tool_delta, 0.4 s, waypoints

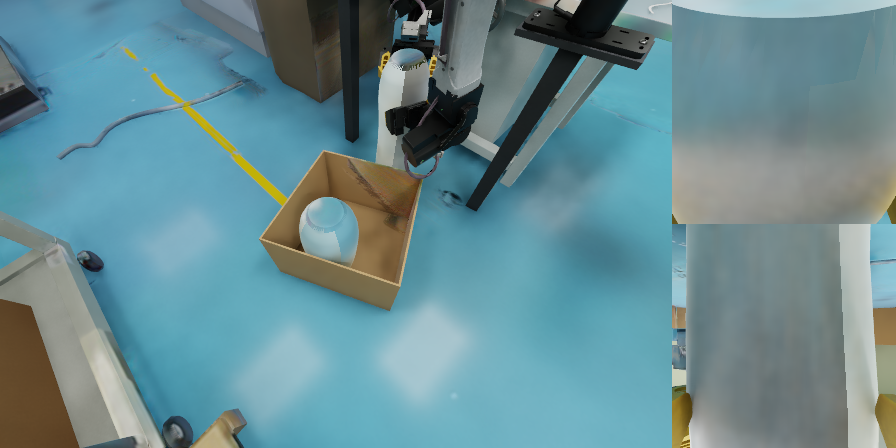R 153 469 588, -29 40 87, -95 0 -32, 94. L 148 442 672, -24 35 -91, -97 -1 25, 94. Camera 870, -6 87 50, 100 7 0

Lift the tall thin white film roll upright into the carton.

R513501495499503500500 L478499497504496497500
